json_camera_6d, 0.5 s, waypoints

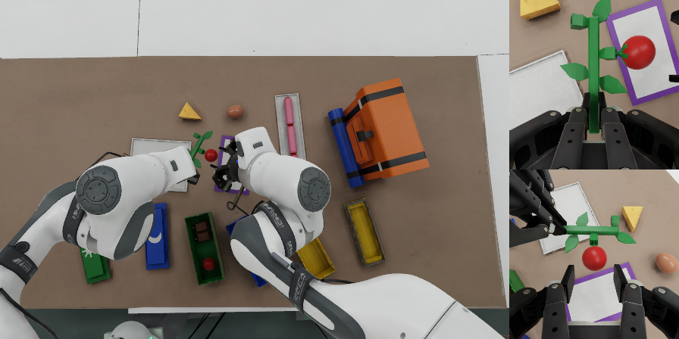R -91 -28 719, -56 -18 81, 43 -90 10, 47. L -184 -10 740, 12 -12 99, 90 43 -6, 11. Camera 870, -1 -12 -99
{"right": {"position": [-0.091, -0.028, 0.719], "rotation": [-0.702, -0.408, -0.583, 0.433, -0.895, 0.105], "gripper": 0.047}, "left": {"position": [-0.184, -0.010, 0.740], "rotation": [0.414, -0.896, -0.158, 0.902, 0.428, -0.063], "gripper": 0.011}}

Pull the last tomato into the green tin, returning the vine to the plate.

{"right": {"position": [-0.092, -0.030, 0.719], "rotation": [-0.701, -0.407, -0.586, 0.434, -0.895, 0.104], "gripper": 0.047}, "left": {"position": [-0.184, -0.010, 0.740], "rotation": [0.412, -0.897, -0.158, 0.903, 0.426, -0.063], "gripper": 0.000}}
